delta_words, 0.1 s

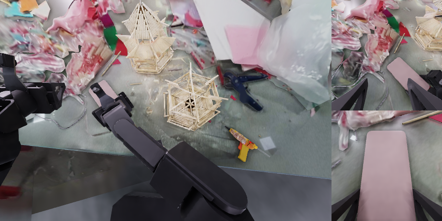R -222 538 240, -43 72 55, 78 -1 62, 79. L -329 364 224, 2 60 80, 100 0 -3, 61. Camera 551, -3 93 38, 100 3 0

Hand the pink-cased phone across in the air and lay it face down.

R left 4 up 1 tipleft 1 close 41 L down 3 near 1 tipaway 0 open 1
